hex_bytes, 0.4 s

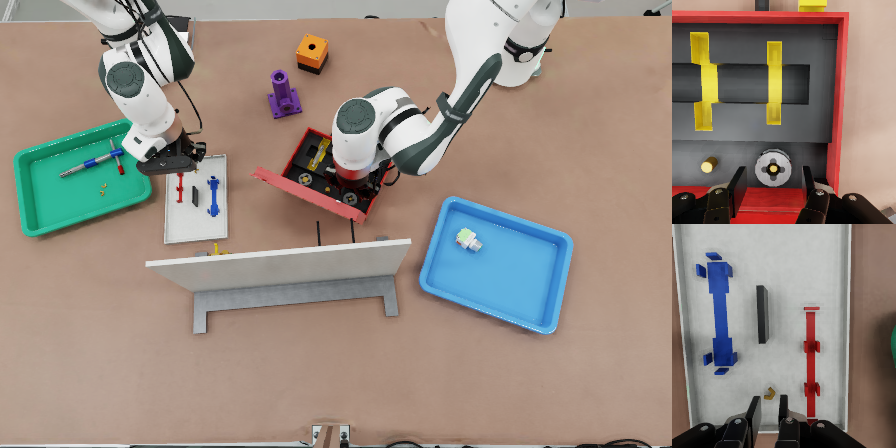R -399 995 517, -1 100 0, -99 -1 -11, 20. L 26 995 430, 1 100 0, 91 -1 -42, 51. Camera 1043, -1 94 33, 100 1 0

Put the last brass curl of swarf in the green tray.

801800885800800800C698067F989E80F80382B6F9
